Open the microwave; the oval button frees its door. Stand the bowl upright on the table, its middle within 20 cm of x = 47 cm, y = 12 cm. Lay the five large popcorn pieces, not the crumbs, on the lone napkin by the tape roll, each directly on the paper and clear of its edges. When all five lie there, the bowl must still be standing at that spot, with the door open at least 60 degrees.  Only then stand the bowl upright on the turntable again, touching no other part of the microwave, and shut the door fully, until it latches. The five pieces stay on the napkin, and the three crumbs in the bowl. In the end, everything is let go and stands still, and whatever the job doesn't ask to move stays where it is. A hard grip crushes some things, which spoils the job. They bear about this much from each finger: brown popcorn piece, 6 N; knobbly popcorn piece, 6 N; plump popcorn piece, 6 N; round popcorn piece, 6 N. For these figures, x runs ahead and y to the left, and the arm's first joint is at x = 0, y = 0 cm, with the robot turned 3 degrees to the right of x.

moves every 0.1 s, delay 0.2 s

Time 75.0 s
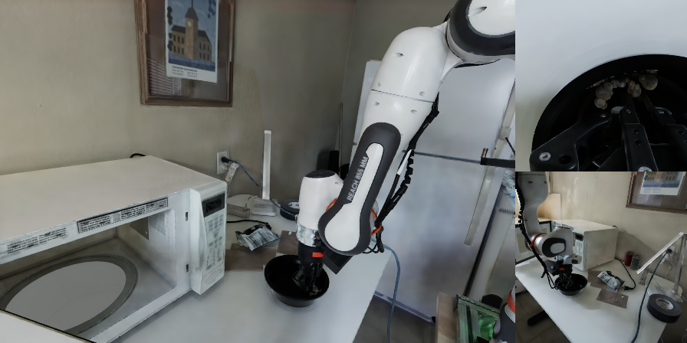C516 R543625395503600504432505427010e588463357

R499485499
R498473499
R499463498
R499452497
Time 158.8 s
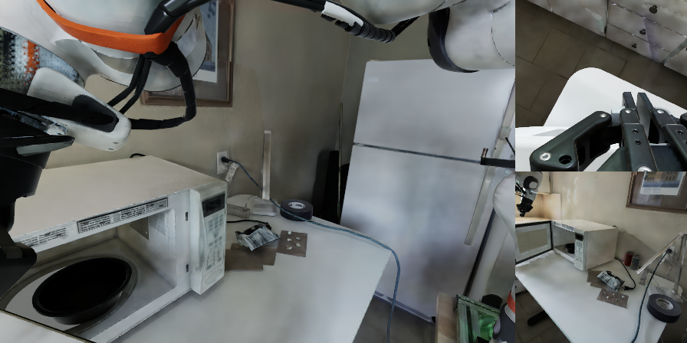C516 R448542274490586451402501520010e572470325

R486528501502504500500
R488525501502504500500
R490522501502503501500
R491522501502503501500
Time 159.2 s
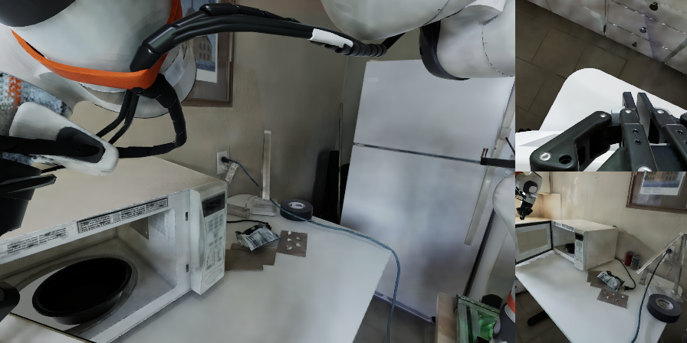C516 R446548274491587451402501521010e570473324

R492522502502503501500
R493523502502503501500
R494524502
R494523502
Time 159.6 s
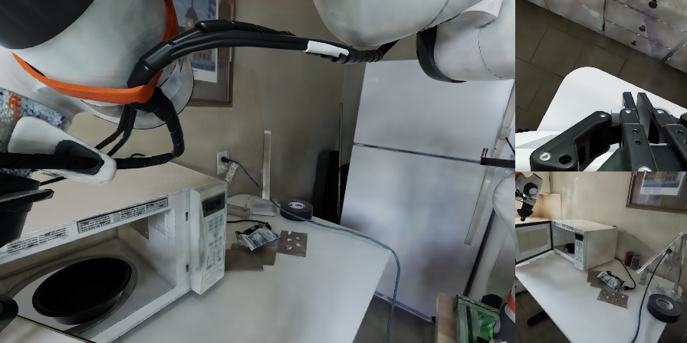C516 R445551274490587452402501522010e569473324

R495520502
R495517502
R495515501
R495514501
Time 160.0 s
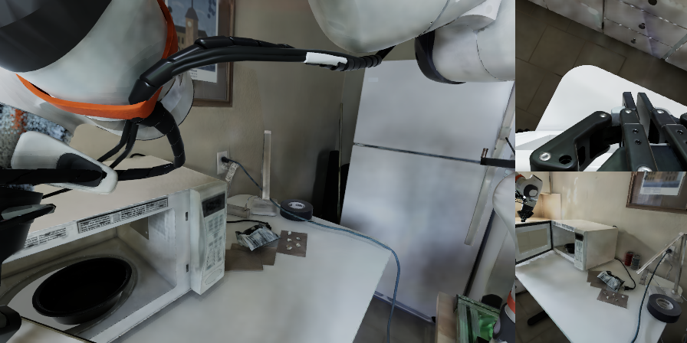C516 R445553274490587452403501523010e569474324

R495514501
R496512500
R497509500
R498504500
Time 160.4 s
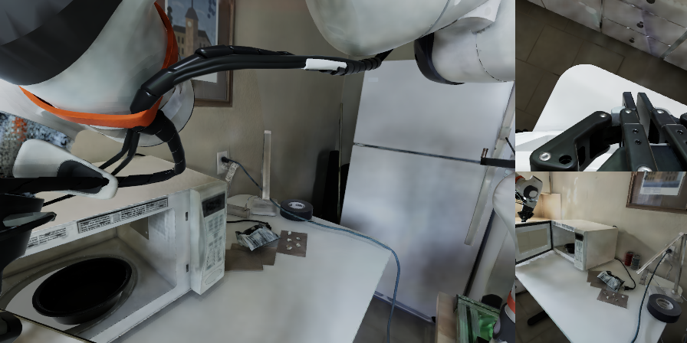C516 R445555274489587453403501524010e569474324

hold
R499498502
R499498502
R500498501
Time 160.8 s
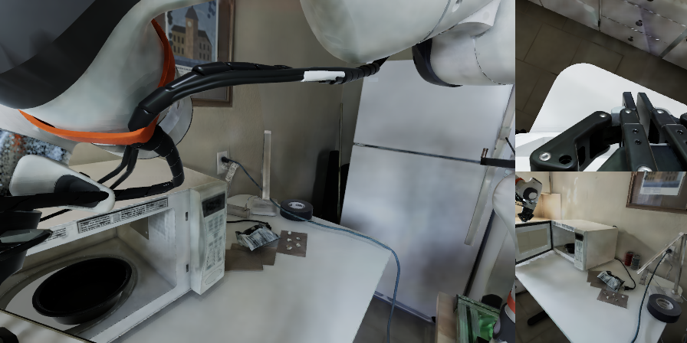C516 R444557274488588453403500524010e568475323

R500497500
R500497499
R500497499
R500498499
hold
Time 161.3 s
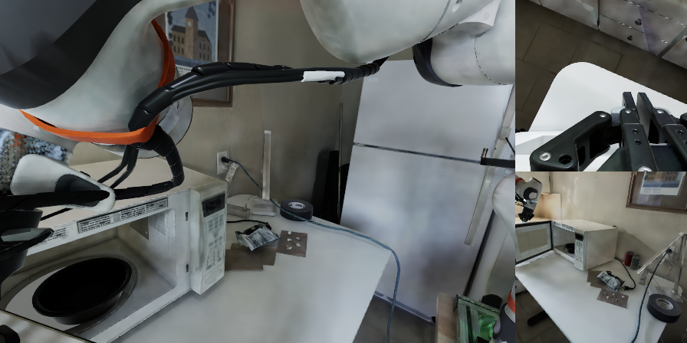C516 R444557274488588453403500524010e568475323

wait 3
R503500506
R504500511
R506500516
R508499518
R511499520
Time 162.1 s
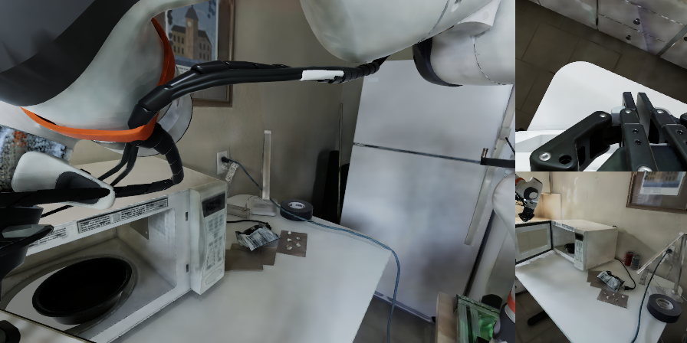C516 R443557276487588454403499525010e568475323

R513500520
R517500522500497500500
R520500524502495501500
R524501525504493501500
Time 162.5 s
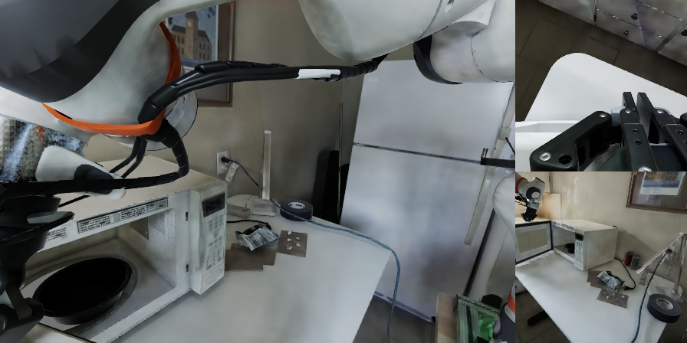C516 R443557282487588455403498524010e569473325

R526501527505493502500
R528502527507492502500
R529502527508491503500
R529502527508491503500
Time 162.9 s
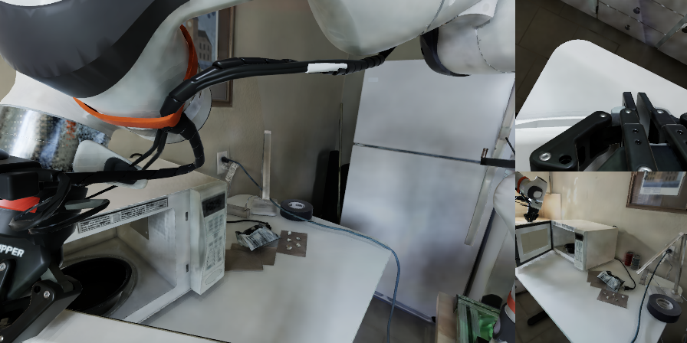C516 R447556289488589457402495518010e572470327

R528502526508491504500
R528502527509491505500
R528502528509491505500
R529502530509491505500
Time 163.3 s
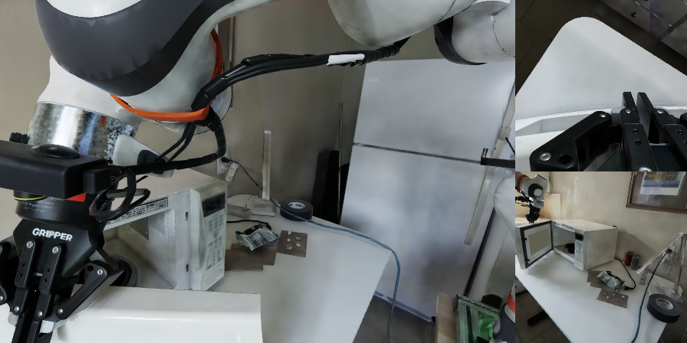C516 R453556296489592463401491509010e577466328

R530502531509491505500
R530502533509491506500
R529502534509491506500
R529502535509491506500
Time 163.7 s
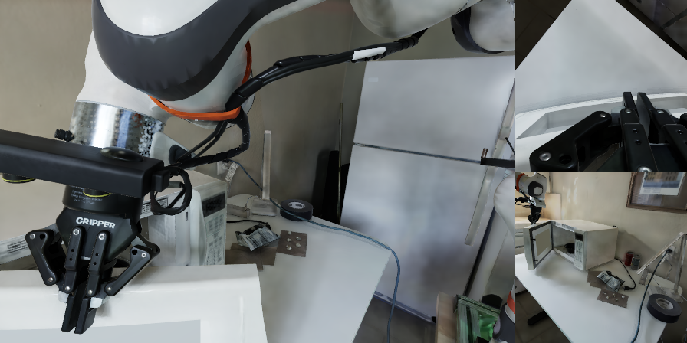C516 R459557304488594469401487499010e583462330

R528501537510490506500
R526501538510490506500
R524501539510490506500
R522501539509490506500
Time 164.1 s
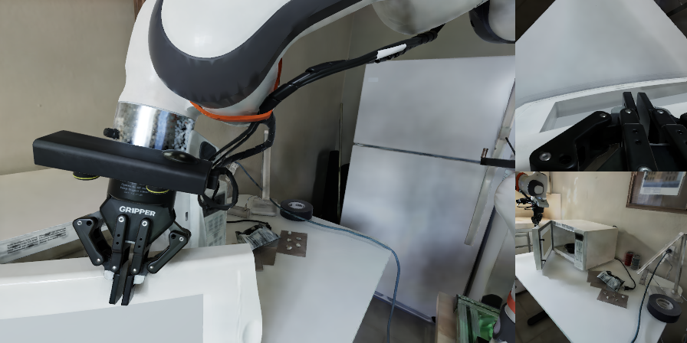C516 R465557315485596476402482489010e589458331

R520501540509490506500
R518501541509490506500
R516501542510490506500
R514501542510490506500
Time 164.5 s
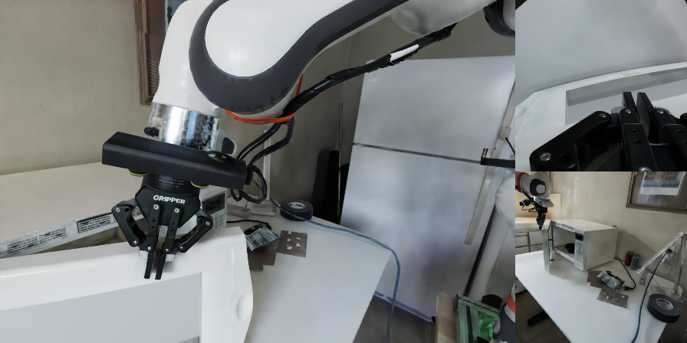C516 R470557327482597483405479479010e595456333

R512500542510490506500
R509500543510490506500
R507500544510489506500
R504500545510489506500
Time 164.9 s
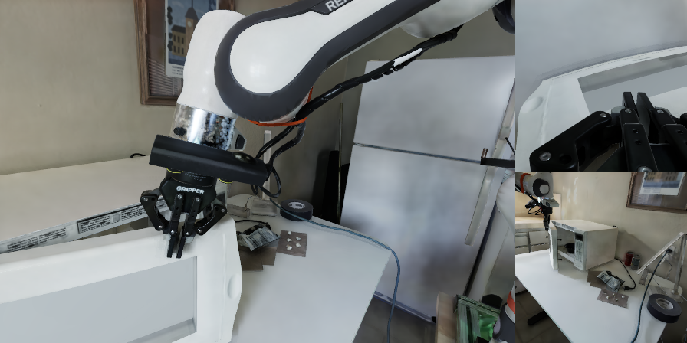C516 R472557340479597489408477468010e598455335

R502500545510489506500
R496500544510490505500
R491500541510490505500
R483500537509490505500
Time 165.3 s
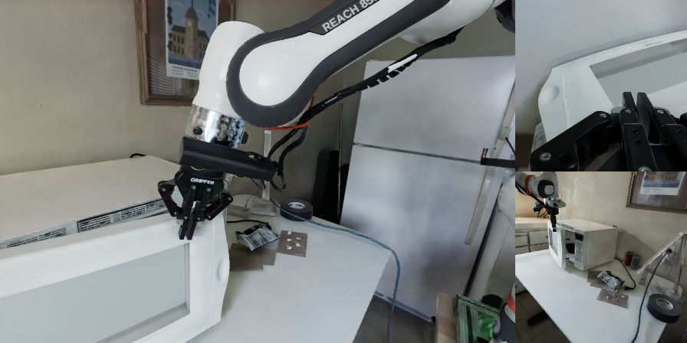C516 R472557353475597495413475458010e599454337

R475502534509490505500
R477503524507493503500
R474504522506494502500
R474504520506494502500
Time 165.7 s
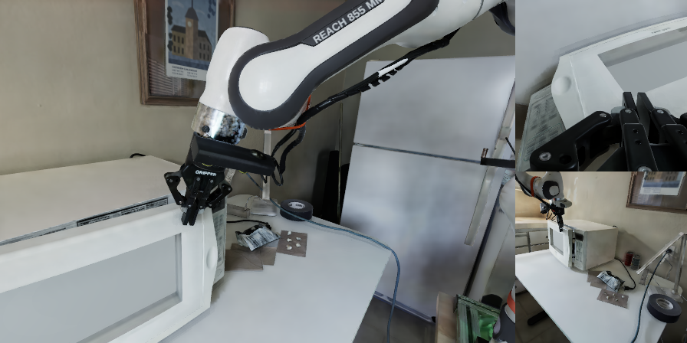C516 R469556363471596500417474450010e597455338

R474503521506494503500
R478503518505495502500
R476501521505496503500
R475501523505497503500
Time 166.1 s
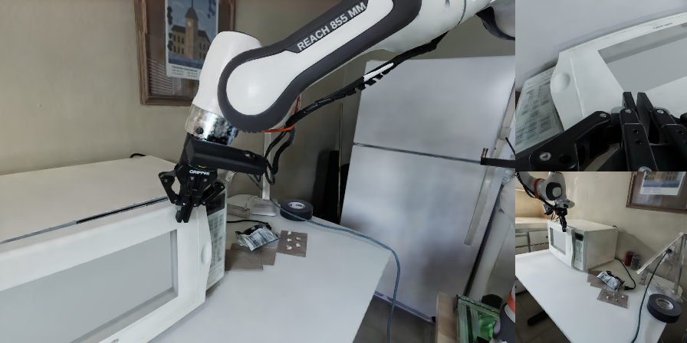C516 R466557365470595501420476445010e594456339

R474500524505498504500
R473500525505498504500
R472500526505498504500
R471500527505498504500
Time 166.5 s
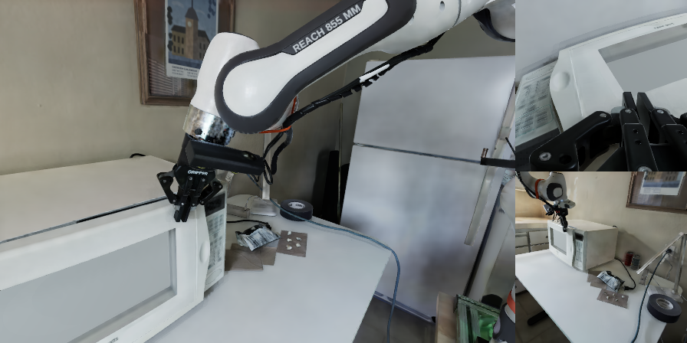C516 R464557366470595501421476443010e593457339

R471500527505498504500
R473500525505498504500
R476500522504499504500
R479500519504499504500
